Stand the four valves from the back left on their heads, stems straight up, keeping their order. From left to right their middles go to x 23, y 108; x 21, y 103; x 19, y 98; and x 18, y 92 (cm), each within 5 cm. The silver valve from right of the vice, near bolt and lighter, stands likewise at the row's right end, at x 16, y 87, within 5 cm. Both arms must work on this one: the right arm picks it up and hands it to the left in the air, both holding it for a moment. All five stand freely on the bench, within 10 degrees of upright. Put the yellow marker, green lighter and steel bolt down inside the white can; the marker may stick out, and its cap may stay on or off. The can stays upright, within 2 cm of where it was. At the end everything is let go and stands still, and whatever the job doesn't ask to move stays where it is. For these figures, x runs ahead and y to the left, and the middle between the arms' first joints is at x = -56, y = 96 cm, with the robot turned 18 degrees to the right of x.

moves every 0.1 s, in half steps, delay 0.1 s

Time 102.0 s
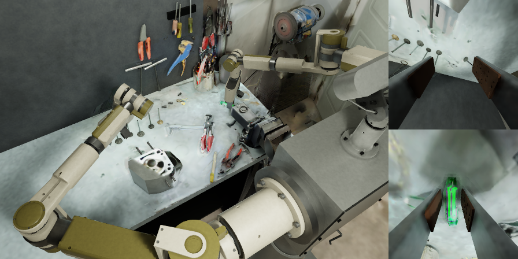C552 R543768501500600499466500406027 L424711410469593521444500417060

R500500500500500500494
R500500500500500500494
R500500500500500500494
R500500500500500500494
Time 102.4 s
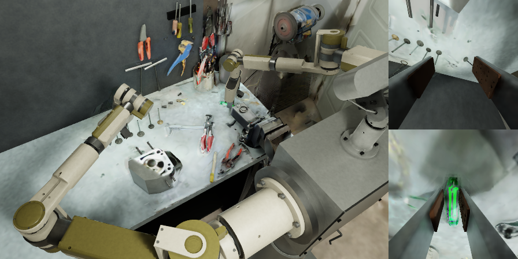C552 R543768501500600499466500406022 L424711410469593521444500417060

R500500500500500500495
R499460502501498498507
R501422503
R503426515506478497500
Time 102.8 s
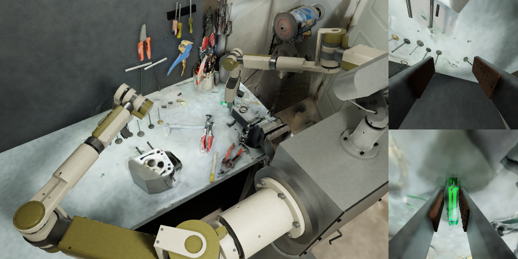C552 R542761500501600499467499406022 L424711410469593521444500417060

R509444524511460493500
R511452532517442487500
R512456542523428485500
R512458542523422485500
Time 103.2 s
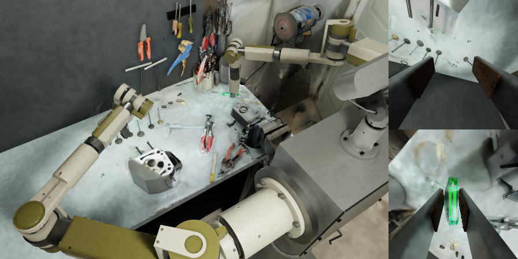C552 R545750507507599514511513401022 L424711410469593521444500417060

R514458543522420483500
R516456547523422481500
R516456544522420483500
R516458544522420483500
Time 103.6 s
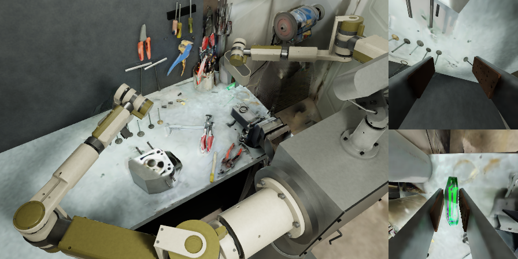C552 R548741516505594534569521431022 L424711410469593521444500417060

R516458544524420484500
R519458546524422484500
R519456543524422484500
R520458544522422483500
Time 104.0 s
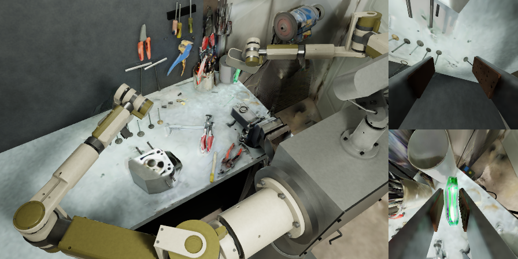C552 R550731526489587549598518490022 L424711410469593521444500417060

R521458547523422481500
R519460543522428483500
R519462539520432486500
R504480540512458491500
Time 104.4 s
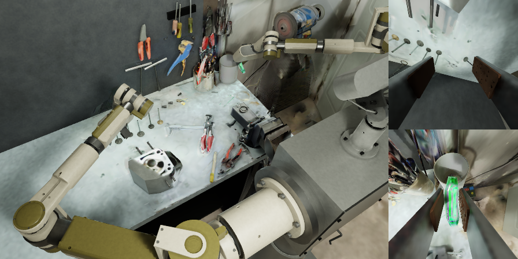C552 R552723534469581550587502549023 L424711410469593521444500417060

R492496542505484496500
R486500527501494498500
R487502513
R493502508
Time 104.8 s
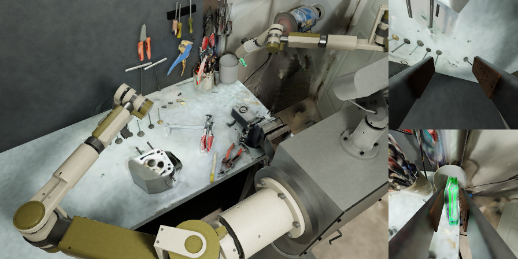C552 R552722541468580550584500554023 L424711410469593521444500417060

hold
hold
hold
R477500528498500499500
R456502560495500497500
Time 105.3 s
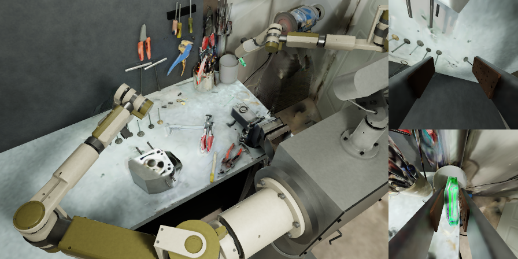C552 R550723544468581549584499555023 L424711410469593521444500417060

R448502560495500497500
R452504553495500497500
R469520528
R488534512
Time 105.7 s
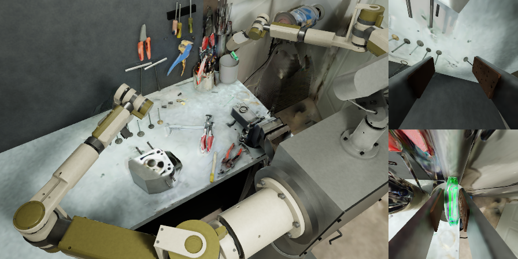C552 R541723556470583547584500555023 L424711410469593521444500417060

R496548502
R499558497
R501562498
R501564498
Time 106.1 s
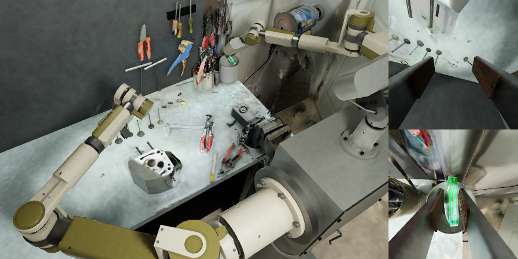C552 R541735556470583547584500555023 L424711410469593521444500417060

R500560496
R499554497
R501536498
R499520497
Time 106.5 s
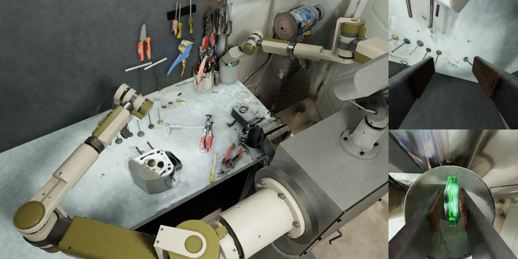C552 R541746556470583547584500555023 L424711410469593521444500417060

R498508499
hold
hold
hold
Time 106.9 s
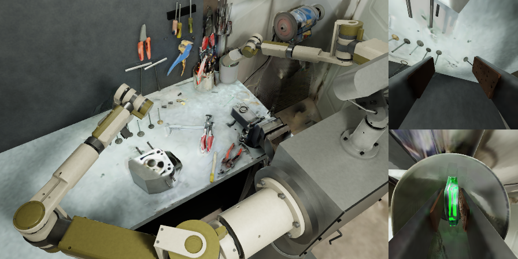C552 R541747556470583547584500555023 L424711410469593521444500417060

R499506502
R497510505
R496508502500500500514
R498502499500500500505
hold
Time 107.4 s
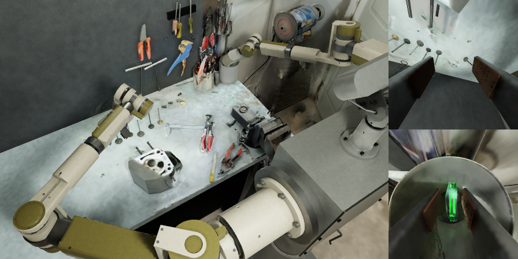C552 R540748557470583547584500555030 L424711410469593521444500417060

hold
R504468493
R510434487
R512420488
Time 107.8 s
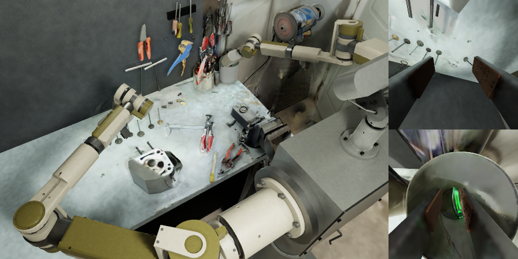C552 R540743554470583546583500555028 L424711410469593521444500417060

R515420490
R507430483
R507440481497502501500
R498472452491508499500
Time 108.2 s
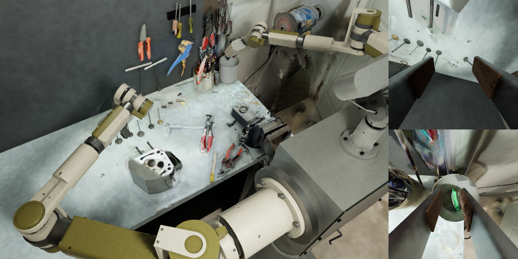C552 R542728550470584545584500555028 L424711410469593521444500417060

R491498429488512497500
R482514401481514496500
R477520382480516495500
R476520379480516495504
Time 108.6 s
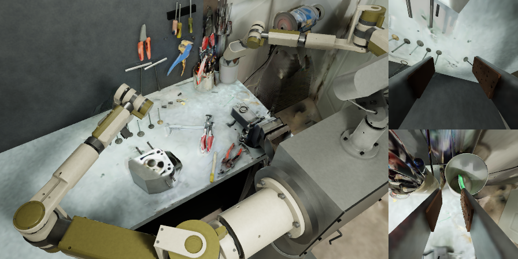C552 R540729530478590538590504543028 L424711410469593521444500417060

R474520378477516496500
R475522376477518496500
R474522375477518496500
R474520375477516496500
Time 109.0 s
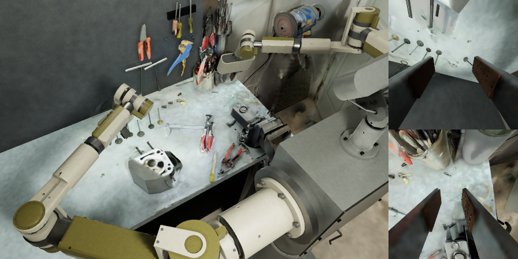C552 R535734504485596524596508528032 L424711410469593521444500417060

R475520374477516496500
R475522374477518496505
R475522376477518496505
R476522375477516496500
